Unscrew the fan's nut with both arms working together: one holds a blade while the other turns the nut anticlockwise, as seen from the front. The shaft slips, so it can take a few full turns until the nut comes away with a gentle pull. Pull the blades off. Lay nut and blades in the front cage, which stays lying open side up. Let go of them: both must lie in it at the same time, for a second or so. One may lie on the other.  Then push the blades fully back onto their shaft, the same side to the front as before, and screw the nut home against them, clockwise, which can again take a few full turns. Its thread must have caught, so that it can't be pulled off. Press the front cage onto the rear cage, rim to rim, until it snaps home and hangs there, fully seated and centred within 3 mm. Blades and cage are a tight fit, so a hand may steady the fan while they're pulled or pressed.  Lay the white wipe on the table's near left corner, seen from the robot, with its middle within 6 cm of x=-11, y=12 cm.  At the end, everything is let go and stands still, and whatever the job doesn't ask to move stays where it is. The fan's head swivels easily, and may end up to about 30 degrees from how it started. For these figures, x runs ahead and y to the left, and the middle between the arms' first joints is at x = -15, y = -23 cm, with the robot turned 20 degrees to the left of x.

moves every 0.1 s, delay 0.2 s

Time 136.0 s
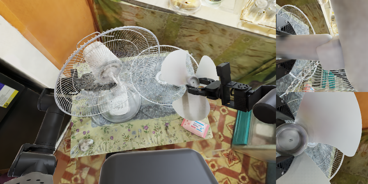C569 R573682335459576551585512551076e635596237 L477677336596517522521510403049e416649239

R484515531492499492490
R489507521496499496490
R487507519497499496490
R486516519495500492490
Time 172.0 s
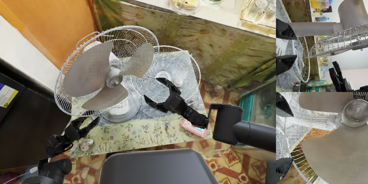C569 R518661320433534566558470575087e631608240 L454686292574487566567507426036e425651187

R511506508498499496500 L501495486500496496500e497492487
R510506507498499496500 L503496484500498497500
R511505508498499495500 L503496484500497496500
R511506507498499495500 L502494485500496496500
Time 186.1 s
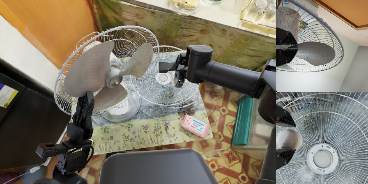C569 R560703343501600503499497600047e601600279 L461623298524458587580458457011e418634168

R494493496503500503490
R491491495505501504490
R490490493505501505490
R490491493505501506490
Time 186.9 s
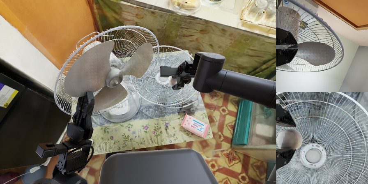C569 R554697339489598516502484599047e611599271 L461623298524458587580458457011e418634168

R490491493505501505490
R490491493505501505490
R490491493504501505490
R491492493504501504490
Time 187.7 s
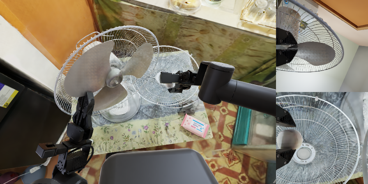C569 R546689334477593530507471595047e619601264 L461623298524458587580458457011e418634168

R490491494504500504490
R490491493504501505490
R492492495503501504490
R493493494503500503490
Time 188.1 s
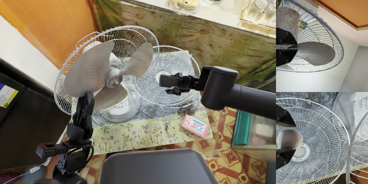C569 R542686331472589535509466594047e621601261 L461623298524458587580458457011e419634168

R491491495504500503490
R490490493503500503490
R491490493503501503490
R491490494504501504490
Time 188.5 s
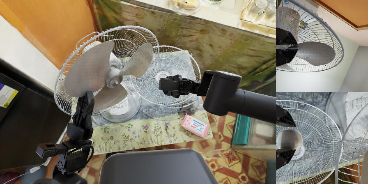C569 R539683329468586539511462592047e623602259 L461623298524458587580458457011e419634168

R491491493504500504490
R491490493504500504490
R493493495502500503490
R493493495502500502490
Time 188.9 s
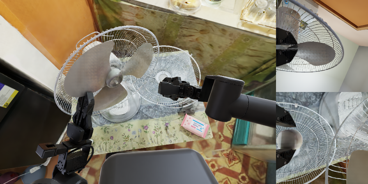C569 R535679326464582544514458589047e624603256 L461623297524458587580458457011e419634168

R492490495504501503490
R491489493504501503490
R492490493503500503490
R491490493503500503490
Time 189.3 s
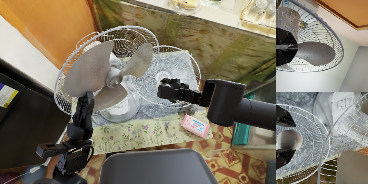C569 R532675324461578548516454587047e625603254 L461623297524458587580458457011e419634168

R492490493504501504490
R491490493504501504490
R493492494503500503490
R492491494503500503490
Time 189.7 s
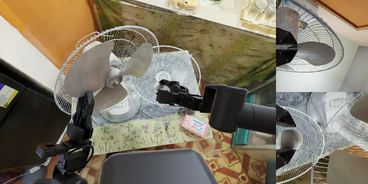C569 R529671321458574553520451585047e626604253 L461623297524458587580458457011e419634168

R492490495504501503490
R490490493504500503490
R491490493503500503490
R491490493503501503490
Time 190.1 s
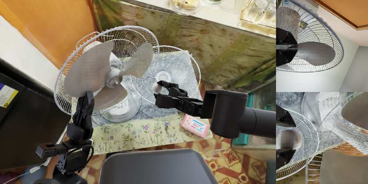C569 R526667319455569557522447582047e627605251 L461623297524458587580458457011e419634168

R491489494504501503490
R490490493504500503490
R491492495503500503490
R490492495503500503490
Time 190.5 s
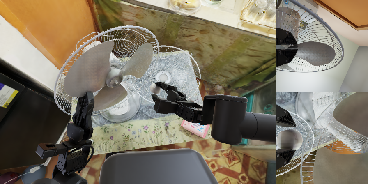C569 R523663317453563561526444578047e627606251 L461623297524458587580458457011e419634168

R489490495504500503490
R487489493504500504490
R487490493503500504490
R486490493503500504490
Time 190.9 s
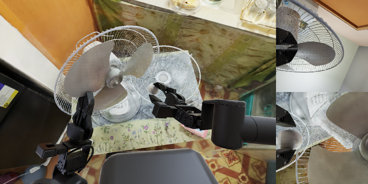C569 R520660315451558565529440575047e627607250 L461623297524458587580458457011e419634168

R486489494504500504490
R487490493504500503490
R490492494503500502490
R488491494503499503490
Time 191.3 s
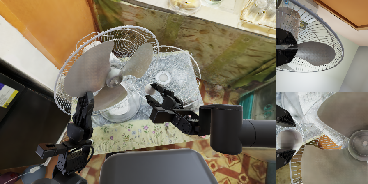C569 R516655312449551569533438571047e625610251 L461623297524458587580458457011e419634168

R488490495503500503490
R486490494503500504490
R486489495504500504490
R486489494504500504490e493503508
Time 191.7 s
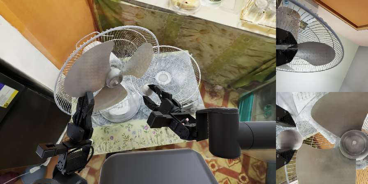C569 R512651311448546572537436567047e624612252 L461623297524458587580458457011e419634168

R486490493504499503490e493503510
R486489494504499503490
R488491496503500503490
R488492495503500503490
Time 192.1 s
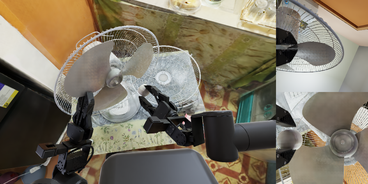C569 R509648309447540575540434564047e621614254 L461623297524458587580458457011e419634168

R487490495504500503490
R486490494504500503490
R486490494503499503490
R486490494503499504490e490505510
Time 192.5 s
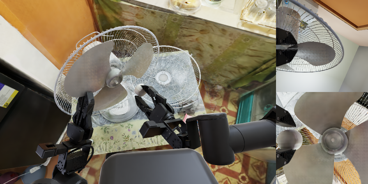C569 R505644308446533577543432559047e618617257 L461623297524458587580458457011e419634168

R486489495504500504490
R485490495504500503490
R488492495503500502490
R488494496503500502490
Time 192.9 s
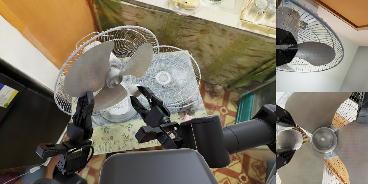C569 R500639306445526580547431555047e614620259 L461623297524458587580458457011e419634168

R487492498504499502490
R486493497504499501490e487502512
R488493498504500501490e487501512
R488493499504499501490
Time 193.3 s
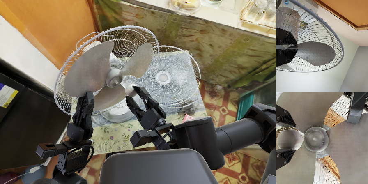C569 R497637305445521581549430552047e610623262 L461623297524458587580458457011e419634168

R490494499503499501490
R491494499503500501490
R492494499
R493497498
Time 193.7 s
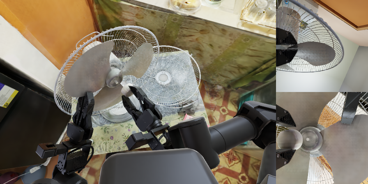C569 R494634305445516582550428548047e606624264 L461623297524458587580458457011e419634168

R493496500502499500490
R493496501503499500490e493496509
R493498501503499499490e492495510
R493496501
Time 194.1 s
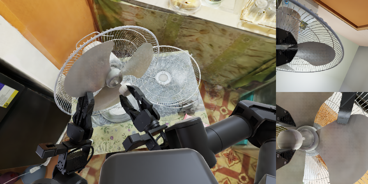C569 R492634305445514582550427546047e603624266 L461623297524458587580458457011e419634168

R493496501502499499490
R493496501503500499490
R493496502
R493497500502499500490e493497507
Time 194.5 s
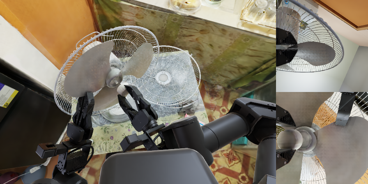C569 R490633305445513583549425544047e601623268 L461623297524458587580458457011e419634168

R494497501e495495507
R494498502502499498490
R494498503502499498490
R495499503502499497490
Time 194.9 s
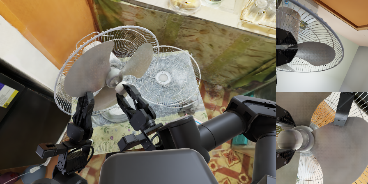C569 R488632306445512583548423543047e599623270 L461623297524458587580458457011e419634168

R496499502502499498490
R496499501
R497499500
R497499500
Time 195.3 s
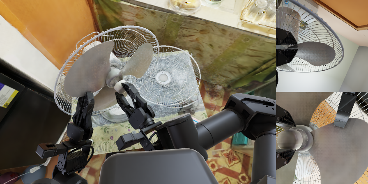C569 R488632307445511583546421541047e598622271 L461623297524458587580458457011e419634168

R497498499
R497498499
R498498500
R499499500
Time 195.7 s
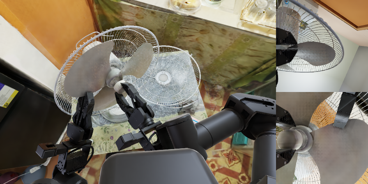C569 R487632307444511582546421542047e598622271 L461623297524458587580458457011e419634168

hold
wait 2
R499500502
R498500504500499499490
R497499505
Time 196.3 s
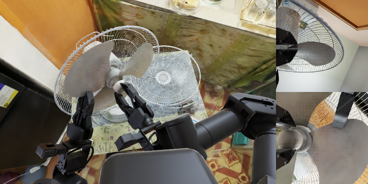C569 R487632307444511582545421542047e597621272 L461623297524458587580458458011e419634168

R498499505
R498501504
R497501503
R497501503
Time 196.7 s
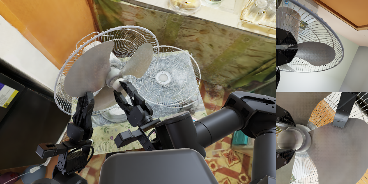C569 R486632309444511582545421542047e597620273 L461623297524458587580458458011e419634168

R497501503e500494504
R497500504e500494504
R497500505
R497501506
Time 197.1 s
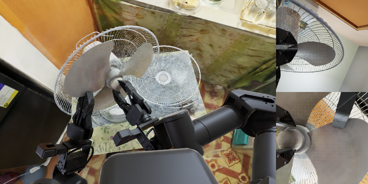C569 R484633310443512582545421542047e596619274 L461623297524458587580458458011e419634168

R498500505
R498500504
R498500505
R498500504
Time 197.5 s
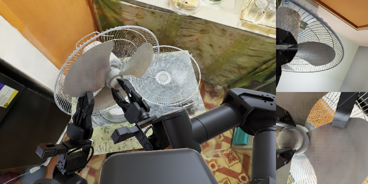C569 R483633311443512582544421542047e595619275 L461623297524458587580458458011e419634168

R498500504
R500500500
R500500500
hold
